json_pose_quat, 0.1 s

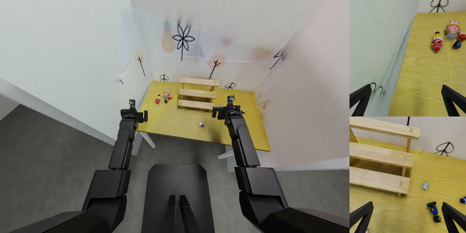R 576 -270 175, 86 -5 -50, 0 -99 11, 100. L 562 265 153, 83 11 -55, 3 -99 -15, 99. Base. Camera 220 26 676, 50 0 -86, 0 -100 0
{"right": {"position": [0.576, -0.270, 0.175], "rotation": [0.048, 0.866, 0.030, 0.496], "gripper": 0.100}, "left": {"position": [0.562, 0.265, 0.153], "rotation": [0.074, -0.879, 0.023, -0.470], "gripper": 0.099}, "base": [0.000, 0.000, 0.000]}

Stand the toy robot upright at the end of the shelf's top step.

{"right": {"position": [0.566, -0.273, 0.174], "rotation": [0.047, 0.867, 0.029, 0.495], "gripper": 0.099}, "left": {"position": [0.552, 0.262, 0.153], "rotation": [0.075, -0.879, 0.023, -0.470]}, "base": [0.009, 0.003, 0.000]}
